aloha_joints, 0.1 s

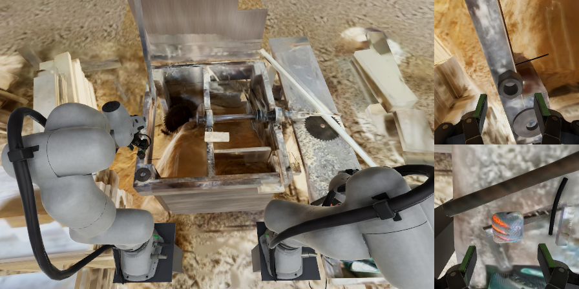R joints -17 -17 -58 -169 -38 156 -44, 134 -592 169, 0 0 -100, 11 -99 0, 80. L joints -1 3 10 -151 -1 153 22, 427 370 184, 0 -1 -100, -18 -98 0, 63. Camera -158 -31 1224, 50 0 -86, -1 -100 -1
[-0.026, 0.049, 0.172, -2.627, -0.025, 2.676, 0.390, 0.69, -0.300, -0.296, -1.018, -2.956, -0.656, 2.717, -0.761, 0.88]

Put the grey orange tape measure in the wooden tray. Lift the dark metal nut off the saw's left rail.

[-0.026, 0.049, 0.172, -2.627, -0.025, 2.677, 0.390, 0.69, -0.270, -0.260, -1.058, -2.957, -0.630, 2.757, -0.795, 0.88]
